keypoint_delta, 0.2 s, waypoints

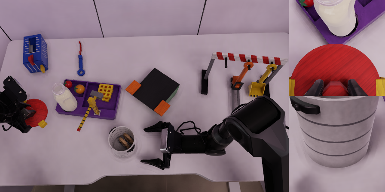R -16 813 217, -92 39 8, 10 3 99, 99. L -368 686 293, 21 89 41, 70 16 -70, 20. Camera 850, -3 90 44, 100 3 0

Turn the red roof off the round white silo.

R500494501498497496497491505 L475519511488499507514507478
